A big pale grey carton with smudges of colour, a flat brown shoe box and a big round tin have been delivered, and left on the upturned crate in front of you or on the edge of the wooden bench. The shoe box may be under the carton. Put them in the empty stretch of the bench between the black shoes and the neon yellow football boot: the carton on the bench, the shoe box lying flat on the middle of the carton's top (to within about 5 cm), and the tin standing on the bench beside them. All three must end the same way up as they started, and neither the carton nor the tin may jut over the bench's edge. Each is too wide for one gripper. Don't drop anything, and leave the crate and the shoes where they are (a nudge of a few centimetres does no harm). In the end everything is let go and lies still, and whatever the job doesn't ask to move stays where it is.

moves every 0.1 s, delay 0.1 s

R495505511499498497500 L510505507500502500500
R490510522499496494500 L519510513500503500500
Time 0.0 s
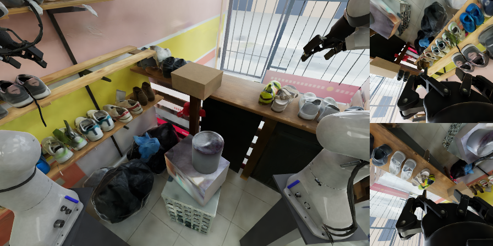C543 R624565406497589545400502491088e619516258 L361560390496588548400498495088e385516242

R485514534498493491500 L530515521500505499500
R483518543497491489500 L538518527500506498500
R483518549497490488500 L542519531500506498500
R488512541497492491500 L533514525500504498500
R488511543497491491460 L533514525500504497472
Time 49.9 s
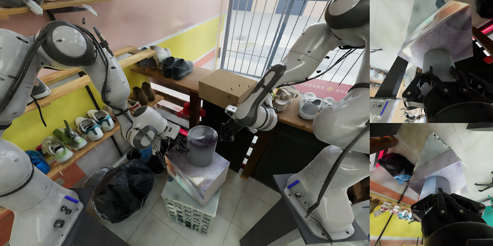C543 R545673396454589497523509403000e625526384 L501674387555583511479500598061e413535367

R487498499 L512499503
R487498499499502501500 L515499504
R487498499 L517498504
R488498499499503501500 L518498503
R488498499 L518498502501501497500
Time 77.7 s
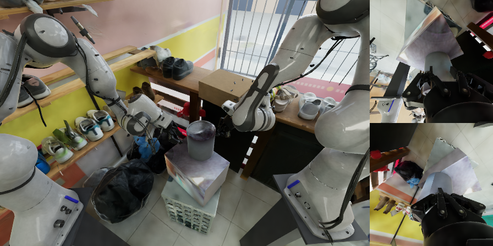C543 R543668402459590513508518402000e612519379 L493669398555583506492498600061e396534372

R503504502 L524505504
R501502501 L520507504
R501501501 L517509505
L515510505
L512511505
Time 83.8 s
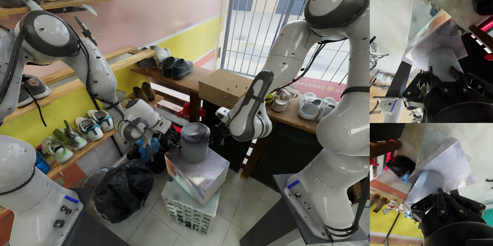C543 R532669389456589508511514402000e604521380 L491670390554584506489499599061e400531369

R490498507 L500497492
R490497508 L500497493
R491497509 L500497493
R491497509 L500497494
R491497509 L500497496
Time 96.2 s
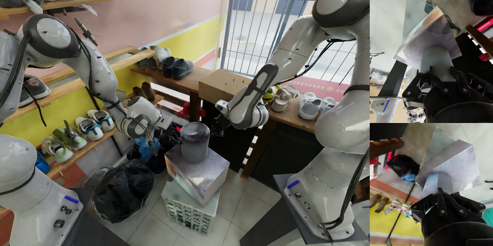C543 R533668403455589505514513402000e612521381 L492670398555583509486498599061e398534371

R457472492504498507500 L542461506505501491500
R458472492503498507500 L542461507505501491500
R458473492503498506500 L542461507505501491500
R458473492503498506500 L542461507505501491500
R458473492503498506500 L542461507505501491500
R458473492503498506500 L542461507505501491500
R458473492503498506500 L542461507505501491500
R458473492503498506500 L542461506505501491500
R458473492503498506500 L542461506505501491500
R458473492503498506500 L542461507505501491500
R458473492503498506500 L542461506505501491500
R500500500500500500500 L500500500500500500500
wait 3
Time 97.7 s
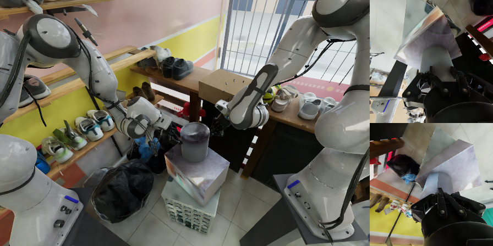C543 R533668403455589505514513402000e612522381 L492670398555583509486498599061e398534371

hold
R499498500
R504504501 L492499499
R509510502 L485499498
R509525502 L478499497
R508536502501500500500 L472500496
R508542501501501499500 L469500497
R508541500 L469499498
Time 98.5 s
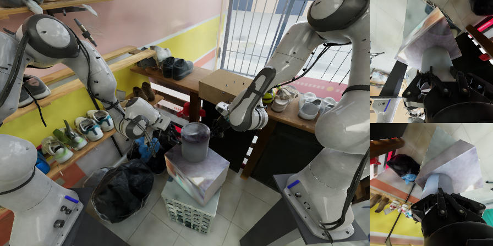C543 R534671403454589506514514402000e612524384 L491670397556582510486498599061e397534372

R507536500501501498500 L474498498
R506529502 L479497498
R505523503 L483497497
R505518503 L486496497
R505515502502500498500 L486496498
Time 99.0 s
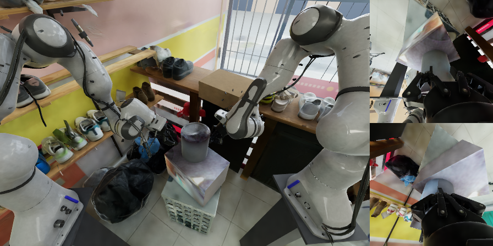C543 R533683403454589507513514402000e608536390 L485671397556582510485499599061e393534372

R505514502 L486496498
R504514501 L485496499
R504514500 L485496499
R504511500 L485496499
R504508500 L486496499
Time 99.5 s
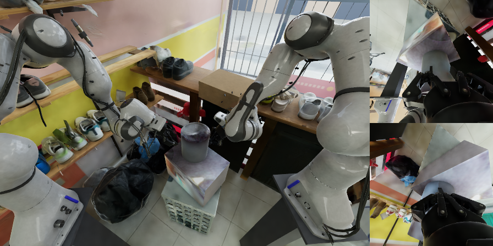C543 R533687403454589508514516402000e606539391 L485671397556582510485499599061e393534372

R504506501 L486496499
R504504501 L488496499
R504503501 L491495499
R504502501 L495496499
R504501501 L499497499
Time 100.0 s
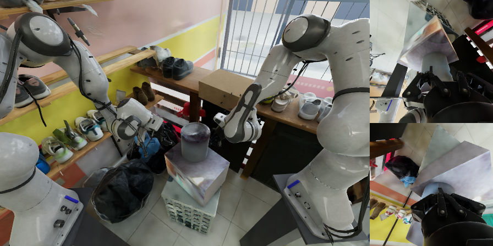C543 R533689403455589508514516402000e605541392 L482671397556582510485498599061e391533372

R504500501
R504500501
R504500501 L501502500
R504500501 L501503500
R504500501 L501503500
R504500500 L501503500
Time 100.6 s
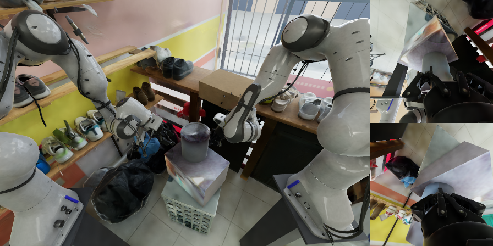C543 R533689403455589508514516402000e604541392 L481670396556583510486498599061e390532372

R503499500 L501503500
R502499500 L501502500
R501499499 L501502501
L501502501
L501502501
L501501501
L501501502
L501501502
L501501502
hold
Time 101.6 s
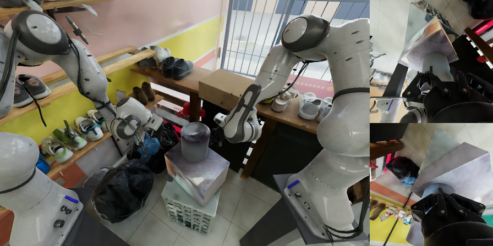C543 R534689403456589508514516402000e605541392 L481670396555583509486498599061e390532372

hold
hold
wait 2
R494498500
R488497499
R484497498
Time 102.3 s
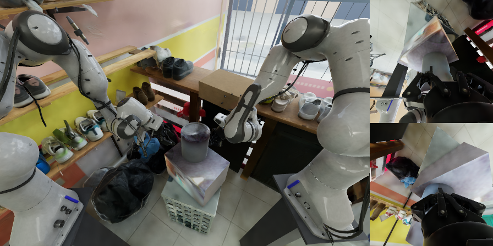C543 R534689403456589508514516402000e605541392 L481670397555583509486498599061e391532372

R485497498
R484498499
R481497498
R478497498
R475496497
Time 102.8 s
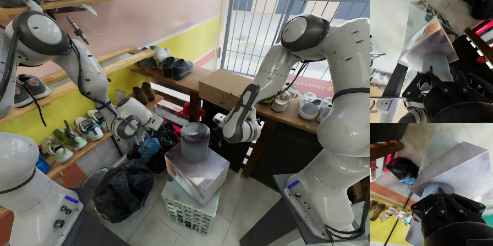C543 R533689403456590508513515402000e603540391 L481670397555583509486498599061e391532372

R472496497
R471496497
R471496497
R472497497
R473497497
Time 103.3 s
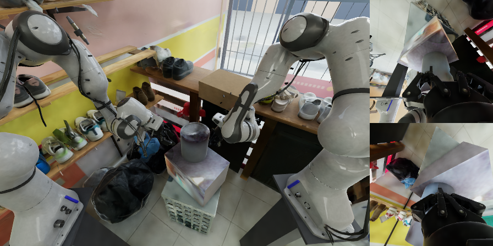C543 R533689403457590509512516402000e602540391 L481670397555583509486498599061e391532372

R473497498
R474497498
R474497498
R475497498
R475497498
R475497498
R475497498
R475497498
R475497498
R475497498
R475497498
R500500500500500500500
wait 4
R503493501498499501500
R507487503496499501500
R508472503495499501500 L505502499
R507462501495500501500 L510503498
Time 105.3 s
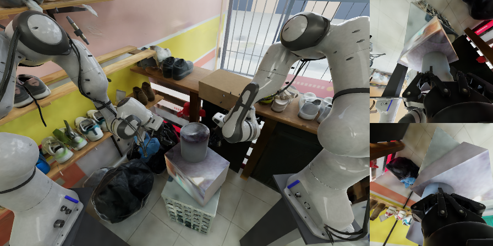C543 R533687403457590508514516402000e603538390 L481670397555583509485498599061e391532372

R504456498496500500500 L513505498499501500500
R502464495497500500500 L512505499
R500469493 L512505501
R498474492497500499500 L512505502
R497477493497500499500 L512504503
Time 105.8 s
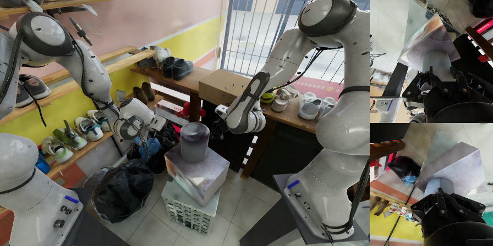C543 R534676404456589507514515402000e609528385 L485670396556583509486498599061e393533372

R498480495 L511504502
R497486496 L511504502
R496491496 L511504502
R495495496 L509504502
R492496496 L509503502
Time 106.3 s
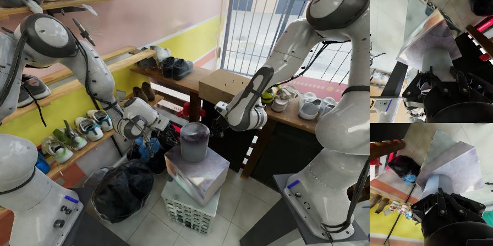C543 R534671403456590507514514402000e609523382 L489671397556582509487498599061e396534372

R490497496497500501500 L508502501
R488496496 L509502501499500500500
R489497497 L507502501
R489497497 L506502501
R489497497 L506502500
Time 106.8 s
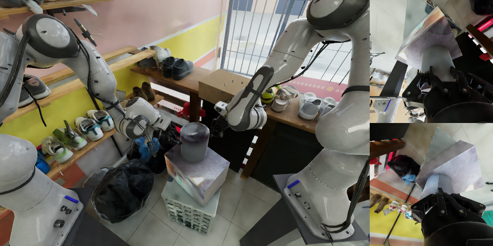C543 R533670403456590507514514402000e609522382 L491670397556582509486498599061e397534372

R489497497 L506502500
R489497497 L506502499
R489497497 L506502499
R489497497 L506502499
R489497498 L506501498
R490498498 L506501498
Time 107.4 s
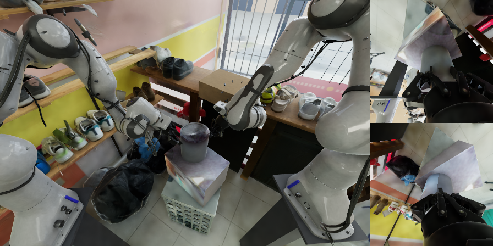C543 R533670403457590505514512402000e609522381 L491671398555583509486499599061e397534372

R490498498 L506500497
R490498498 L505500497
R490498498 L505500497
R490498498 L505500497
R490498498 L505500497
R478493496500499504500 L518493499501501497500
R466489494500498506500 L531486502502501494500
R461483495501498507500 L540478504503501492500
R456478496502498508500 L549470506504501491500
R458473495502497509500 L561461507505500490500
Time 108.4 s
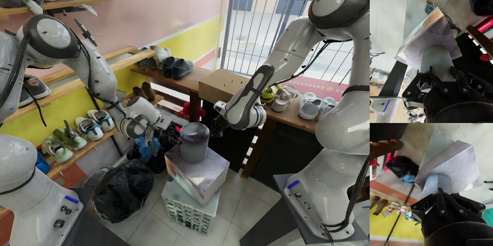C543 R533670403457590504514511402000e610522381 L491671398555583509486499599061e397534372

R458473495502496509500 L561461507505500490500
R457474495503496509500 L560462507505500490500
R456469494503495509500 L569453507506499489500
R452470495503495509500 L566453508506499488500
R450470495504495510500 L563453508506499488500
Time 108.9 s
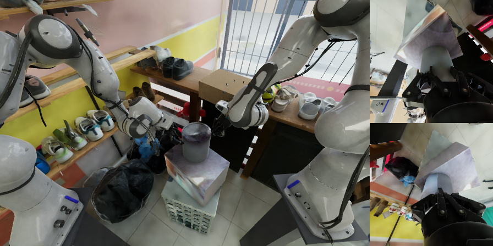C543 R535669403457590503513509401000e613521381 L494671398555583509486499599061e399534371

R446472495504495510500 L560453509506500488500
R444474494504495510500 L557454509506500488500
R443475494504495510500 L556455508506500488500
R443476494504495510500 L556455508506500488500
R443476494504495510500 L556455508506500488500
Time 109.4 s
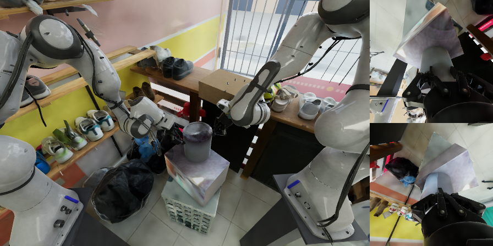C543 R537668403458591503513509401000e614519380 L495670398555583509485499599061e401534371

R443476494504495510500 L556455508506500488500
R443476494504495510500 L556455508506500488500
R443476494504495510500 L556455508506500488500
R443476494504495510500 L556455508506500488500
R443476494504495510500 L556455508506500488500
R443476494504495510500 L556455508506500488500
R500500500500500500500 L500500500500500500500
hold
R498504501 L497502500
R496503502 L495502501
R495502502e496504503 L494502501
R495502502 L494501501
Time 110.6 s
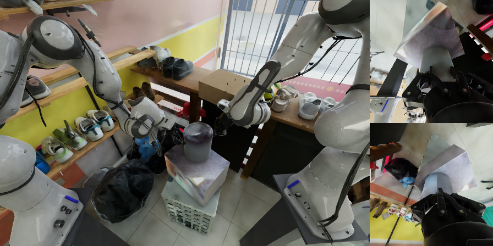C543 R538668402458591502514508401000e614519379 L496671397555583509485500599061e401535371

R495502502 L494501501
R495502502 L493500501
R495502502 L493500501
R480500499501499503500 L508495504502500497500
R465498497501498505500 L522489506502500495500
R465498497501498505500 L522489506502500495500
R459490496502498506500 L528479506503500493500
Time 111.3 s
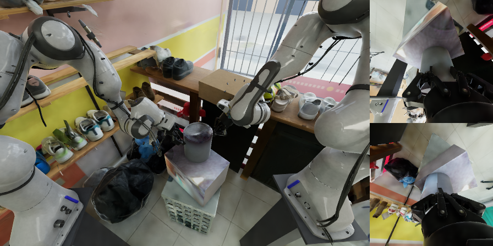C543 R538668403458591502514508401000e614519379 L496671397555583509485499599061e401535371

R453482494503497507500 L535469506505500492500
R453477491504497507500 L534465503505500492500
R453473488505497507500 L534461500505500491500
R452474478504498507500 L533461491505500491500
R453477471504498507500 L534462484505501491500
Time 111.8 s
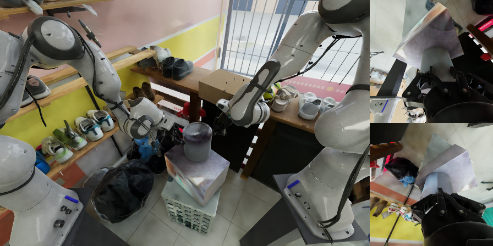C543 R536667403458591503515510402000e613518379 L495671397555583510485499599061e401535371

R455480467503498507500 L536462480505501492500
R458483470502498507500 L538463483505501492500
R459486471501498507500 L539464484504501492500
R459488472500498506500 L539466484504501493500
R459489472500499506500 L540467484504501493500
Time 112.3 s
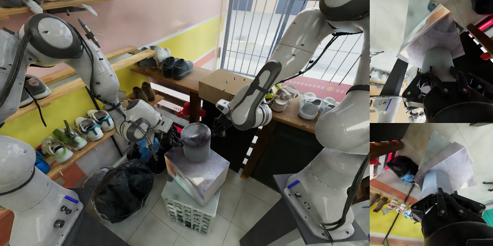C543 R535664398458590506515513402000e610516376 L493670393556582511485498599061e401533370

R500500500500500500500 L500500500500500500500
R500500500 L500500500
R501500506
R502501504 L502499499
R502501503 L503499499
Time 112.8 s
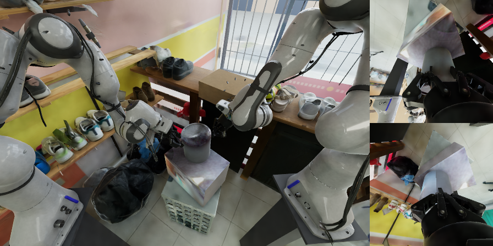C543 R535664398458590506514513402000e610515376 L493669392557582511484497599061e402533370

R501501502 L503499498
R501501501 L503499498
L503498498
L503498497
L502498497
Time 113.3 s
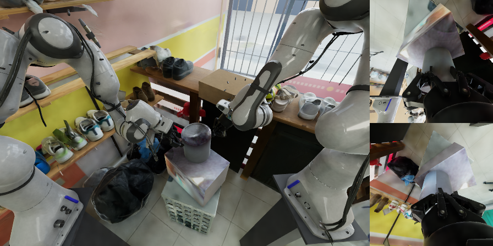C543 R535664398458591506514513402000e610515376 L493669393556582511484497599061e402533370

L502498497
L501499497
L501499497
R498500501 L501499498
R498500502 L500499498
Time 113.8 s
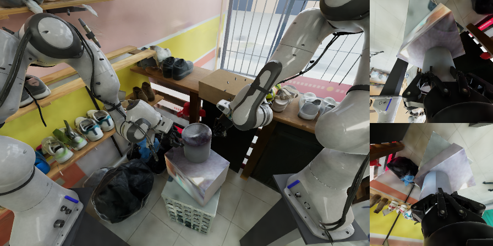C543 R536665398458591506514513402000e610515376 L494669393556582511484498599061e402533370

R498499502 L500499498
R498499502
R498499502
R497502505499499500500 L502500502
R497505508 L505501505
R498507510498500501500 L505502508500501500500
R498507511 L506503510
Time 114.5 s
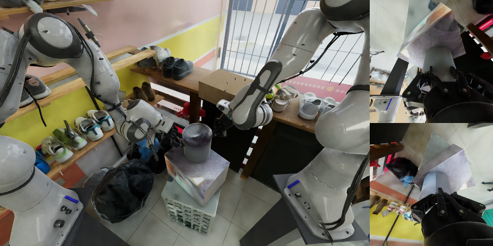C543 R536665398459591505514511402000e611515376 L494669392556582510485498599061e402533370

R497508511498500502500 L506503511500501500500
R497507510 L506503510
R497507509 L505503511
R497507508 L504504511500501500500
R497507507499499502500 L504504511
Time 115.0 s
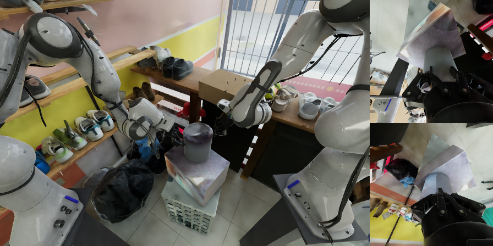C543 R538667401459591503513509401000e613517378 L495669394555583509486499599061e402533370

R496506506 L503504511
R496505506 L502504510
R495504505 L502504510
R495504504 L502504510
R495503504 L502504510
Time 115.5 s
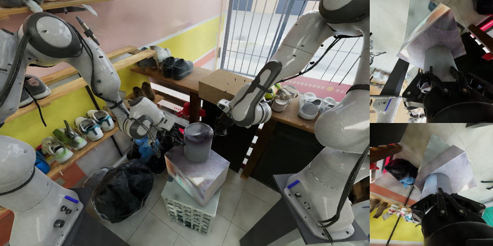C543 R538668402459591502513508401000e614518379 L496669394555583508486500599061e401533370

R495503504 L502504510
R495503504 L502504510
R495503504 L502503509
R495503503 L502502508
R496503503 L502501507
R496502502 L502501506
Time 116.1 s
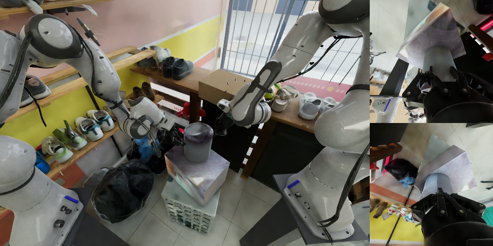C543 R538668402459591502513508401000e614519379 L496670395555583508486500599061e401534370

R495502502 L501501506
R495502502 L501500505
R496502502 L501500505
R496501502 L501500505
R496501501 L501500505
